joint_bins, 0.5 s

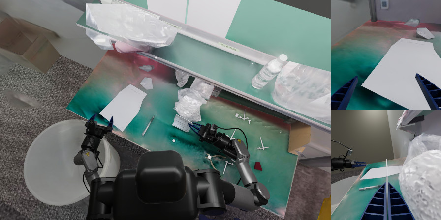R joints 16 -55 4 -101 17 -56 -19, 331 -207 137, 55 83 10, 83 -52 -19, 2. L joints 9 12 28 -119 -114 -50 -43, 434 321 75, 92 -26 -28, -26 -97 3, 102. Camera 57 -42 1172, 34 -2 -94, -7 -100 0

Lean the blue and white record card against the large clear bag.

120 127 132 133 131 127 129 0 128 128 128 128 128 128 128 255
